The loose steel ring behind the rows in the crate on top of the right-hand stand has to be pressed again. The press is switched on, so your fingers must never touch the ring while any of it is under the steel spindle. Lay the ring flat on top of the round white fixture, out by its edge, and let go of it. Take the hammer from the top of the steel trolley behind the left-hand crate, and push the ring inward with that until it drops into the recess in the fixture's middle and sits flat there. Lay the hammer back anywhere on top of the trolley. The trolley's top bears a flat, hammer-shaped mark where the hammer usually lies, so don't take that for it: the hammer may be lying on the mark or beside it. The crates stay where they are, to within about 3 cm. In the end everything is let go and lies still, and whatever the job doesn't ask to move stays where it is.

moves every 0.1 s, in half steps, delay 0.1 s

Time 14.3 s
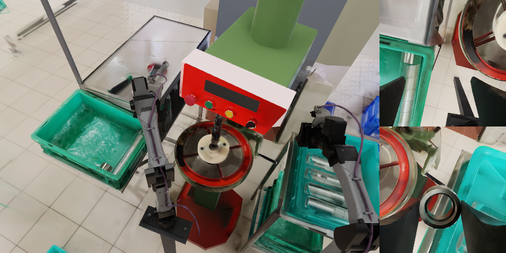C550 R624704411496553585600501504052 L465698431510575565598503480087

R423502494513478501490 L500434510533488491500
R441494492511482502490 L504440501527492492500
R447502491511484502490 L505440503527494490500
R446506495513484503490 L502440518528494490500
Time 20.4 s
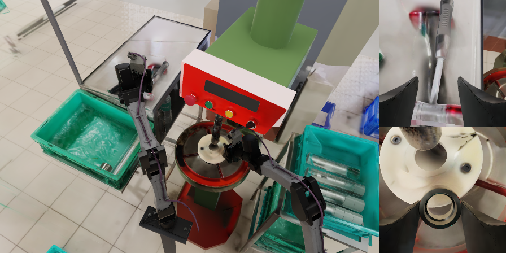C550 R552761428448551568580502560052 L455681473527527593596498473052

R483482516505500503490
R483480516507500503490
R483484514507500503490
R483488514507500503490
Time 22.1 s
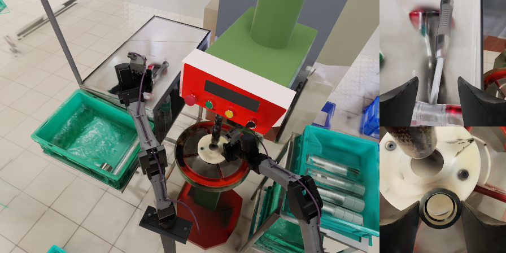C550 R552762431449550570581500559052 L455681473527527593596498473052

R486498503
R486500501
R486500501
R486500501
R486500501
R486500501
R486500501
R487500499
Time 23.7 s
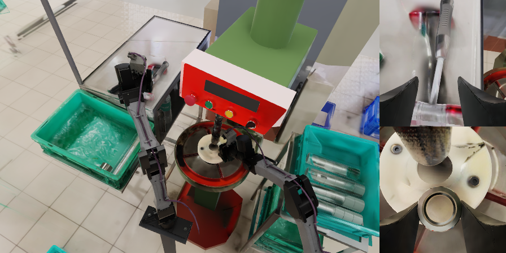C550 R547764432448550569580500560051 L455681473527527593596498473052

R503496503496502499495
R507496503496504501514
R508496500498504500495
R508496500498504500495
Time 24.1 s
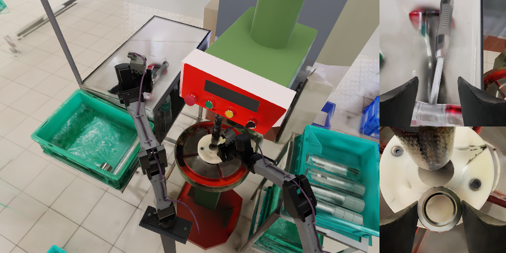C550 R546765432448550569580500561056 L455681473527527593596498473052

R510494500498504500495
R510494500498504500495
R510494500498504500495
R510494500498504500495
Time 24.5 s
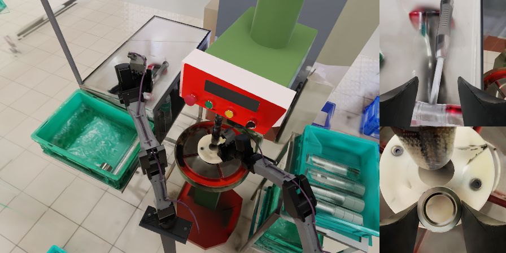C550 R546765432448550569580500561051 L455681473527527593596498473052

R508494500498504500514
R508494500498502500495
R508494500498502500495
R508494500498502500495
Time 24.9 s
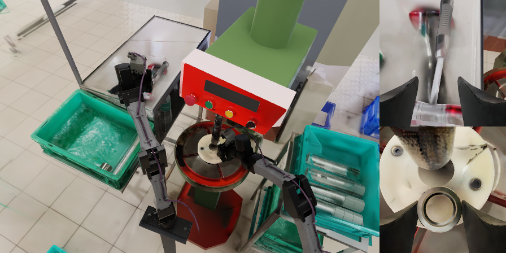C550 R546765432448550569580500560051 L455681473527527593596498473052

R508494500498502500495
R508494500498502500495
R508494500498502500495
R508494500498502500517 L505514515497504503500
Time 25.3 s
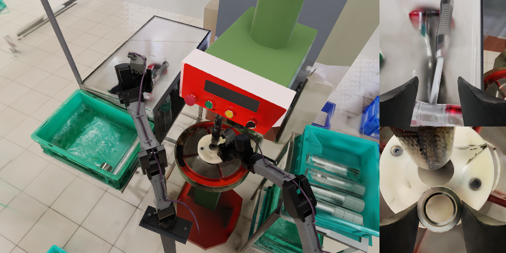C550 R546765432448551569580500560051 L455681473527527593596498473052

R506494501500502500517 L509530531493510504500
R513478485500502500513 L512542546491514506500
R523464473 L514550554492516508500
R539448455505500505500 L521540542494516510500
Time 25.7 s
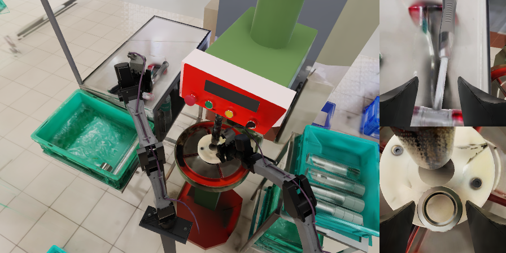C550 R547765430448552568580501560068 L454688478529533590596496471052

R547430445512500510500 L522526528496514509500
R540428459514500509500 L517506515500510508500
R546426459522498516500 L517502511502508508500
R554430456527498521500 L517510511499508506500
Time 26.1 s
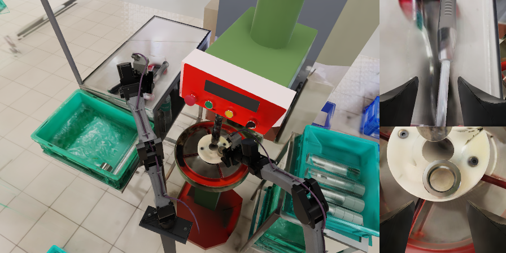C550 R553758423447546571580500560068 L455692481531537587594497467052

R551450452520496518500 L517516511497506507500
R549448454520496518500 L515520511497506505500
R544446456522496518500 L512522510497504505500
R542446456522496516500 L510524510495504505500
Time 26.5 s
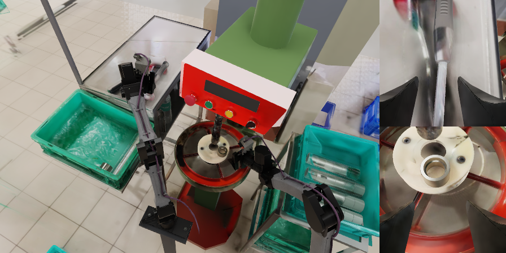C550 R561753417444532576580501559068 L457694481533538586594498465052

R528454469515496511500 L510524508495504505500
R525458474512496510500 L506520509495502505500
R523462475514496509500 L502516508
R525460474514498509500 L500514508
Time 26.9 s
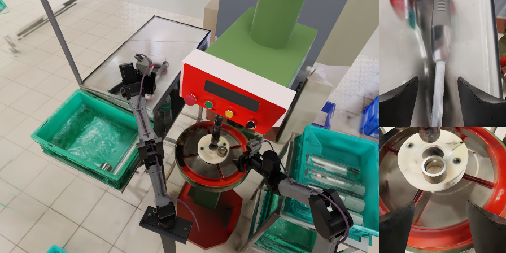C550 R565749414442524578580501560068 L457695481533539586593498464052

R522460477514498509500 L500514508
R517466482512498508500 L500514508
R511478483507496505500 L500514508
R505490487502496502500 L500514508
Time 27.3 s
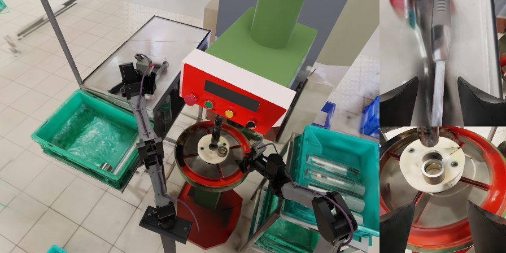C550 R567747412441520578580501560068 L457695481533540586593498464052

R503494487 L500514508
R501498487502496502500 L500514508
R501498487 L500514508
R501498487 L500514508
R501498487 L500514508
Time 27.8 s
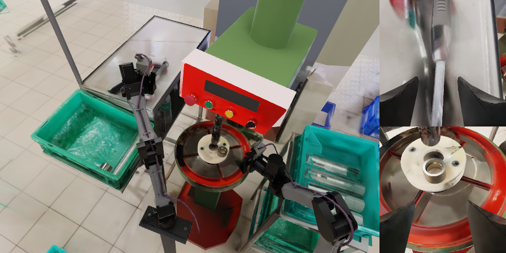C550 R566747412441520578580501560068 L457695481534540585593498464052

R501498487 L500514508
R502496491 L499514506
R503490495 L499514506
R502486498 L499514506
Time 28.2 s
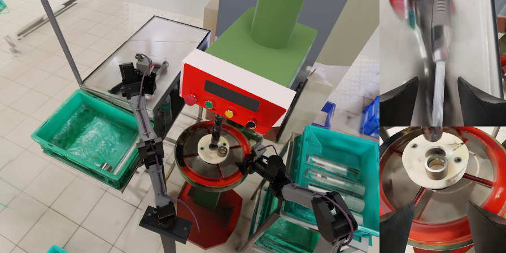C550 R566749410440520577579502561068 L457695482534540585593499464052

R504486499 L499514506
R504486499 L499514506
R504486499 L499514506
R504484499 L499514506
R504484499 L499514506
R504484499 L499514506
R504484499 L499514506
R504484499 L499514506498498502460
R502486502 L499514506498498502460
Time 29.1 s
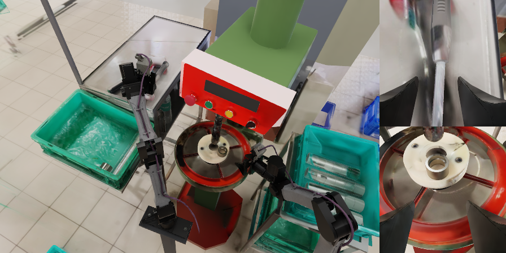C550 R566748410439520577579502562068 L458695482533540585593499464034

R502490502 L497514505498498500467
R502498502 L496512501496498499487
L496512501496498499489
L496510501498498498489
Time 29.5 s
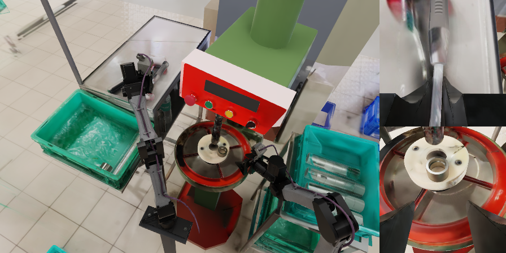C550 R567747410439519577579501562068 L458695482534540585593500463012

L496510501498498498489
L496512501
L496512501
L496512501
L496512501
L496512501
L496512501
L498512500
L498512500
L498512500
L498512500
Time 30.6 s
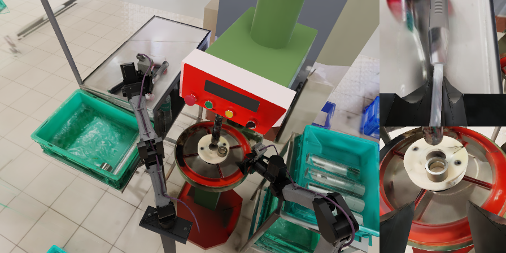C550 R567747410439519577579501562068 L458695482534539585593500463012

L498512500
L498512500
L498512500
L498508500
L500504500
L501476496502498498490
L502448489509496494490
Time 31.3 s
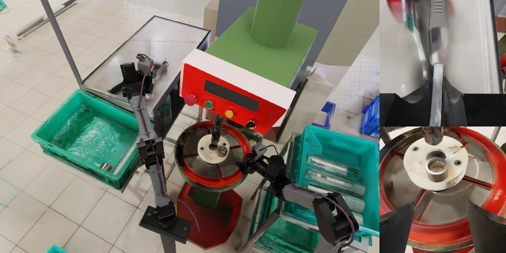C550 R567747410439519577579501562068 L458695482534540585593500463012

L505412474517494492490
L510376459525492491490
L516364433527490490490
L516368433527492494490
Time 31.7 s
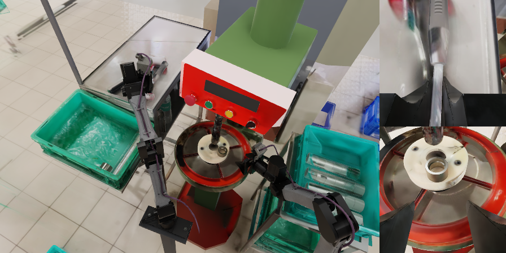C550 R567747410439519577579501562068 L458695482532539586594496467012

L518370433526496498490
L524358421529496502490
L524368429529498504490
L523372436529500504490
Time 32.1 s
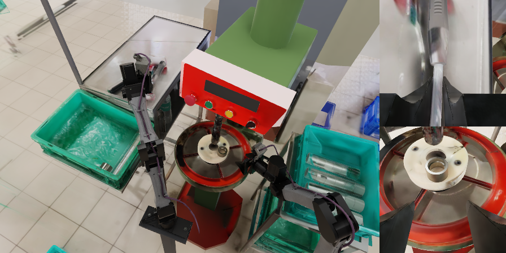C550 R567747410439519577579501562068 L458692477529540587595493471012

L525364427532498505490
L524374433530498506490
L528370412528496506490
L527372425528498506490
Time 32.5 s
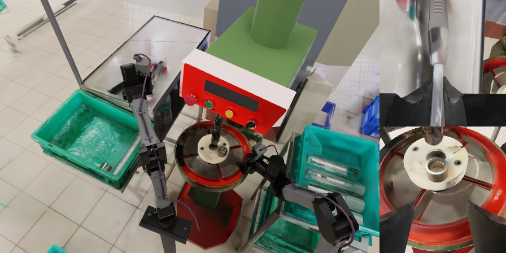C550 R567747410439519577579501562068 L459689473527539588596493474012

L531368409530496506490
L530378422528498506490
L532378411528496504490
L536382400528494506490
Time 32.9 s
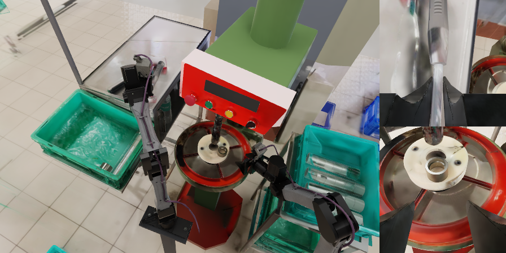C550 R567747410439519577579501562068 L460684466523538590597495477012

L534392411526496505490
L536390402526496507490
L538394400524494505490
L543410386522494506490
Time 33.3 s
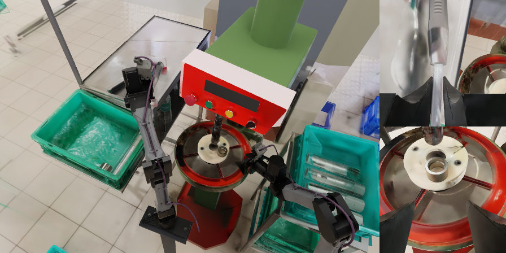C550 R567747410439519577579501562068 L462681455518539590598495482012

L542414382524492505490
L546418382524494505490
L544426384522494506490
L545438386520496506490
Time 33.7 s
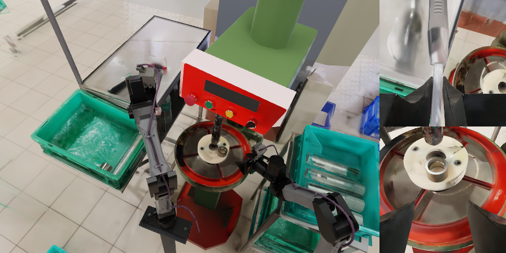C550 R567747410439519577579501562068 L466680441513540591599497488012

L542448393517496504490
L541456395517496504490
L541460399519496504490
L542464401517498504490
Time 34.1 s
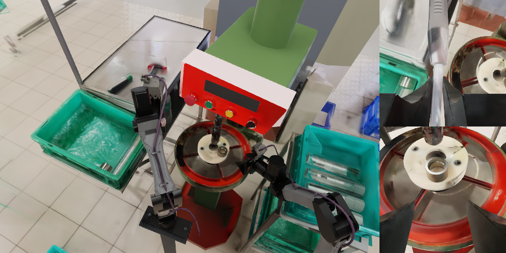C550 R567747410439519577579501562068 L471682427509542590600498491012

L545472404517500502490
L546480410519504502490
L545486416517504502490
L549494424517508502490
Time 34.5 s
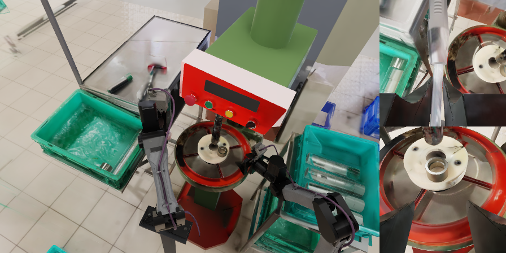C550 R567747410439519577579501562068 L477687414510543590599499490012

L551500432516510501490
L548504436516512501490
L546506447518514500490
L548508455520516498490
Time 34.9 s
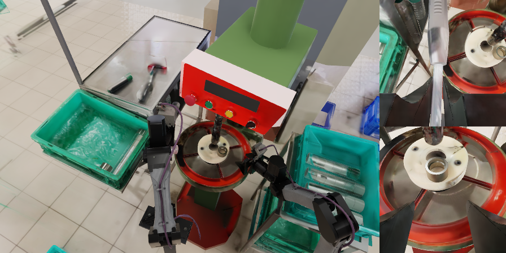C550 R567747410439519577579501562068 L485696405516545588598500482012

L547510461520518498490
L548514465520520496490
L548516467520520496490
L547514469518520496490
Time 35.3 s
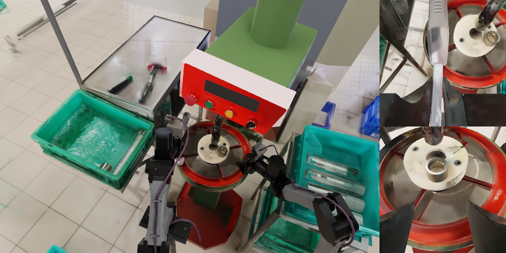C550 R567747410439519577579501562068 L494707400527545585595500470012

L547514471517518494490
L544512474519518492490
L540514477519516492490
L540516477517514492490
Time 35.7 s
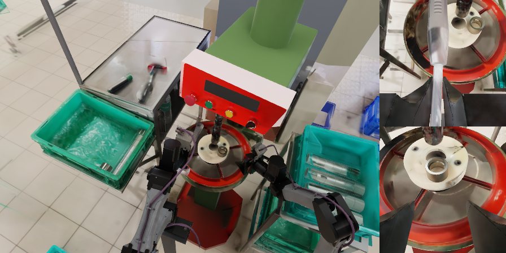C550 R567747410439519577579501562068 L503719396539545580590501456012

L545514480518516490490
L541510483518514488490
L538512486516512488490
L540512485516514488490
